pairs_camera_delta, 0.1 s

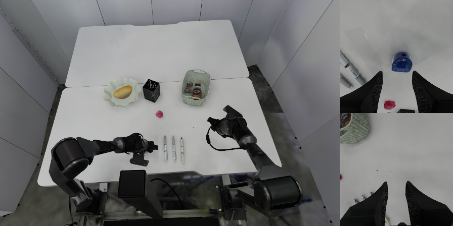R 222 73 903, -5 13 99, 82 57 -3, 26. L -122 168 973, 6 22 97, -99 -14 10, 47. Camera 963, -1 -52 -86

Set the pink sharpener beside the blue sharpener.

R: position x=+0 y=+0 z=+0 grip=+1 | L: position x=+15 y=-37 z=-1 rotation rx=-0.9 ry=-3.3 rz=-10.6 grip=+11
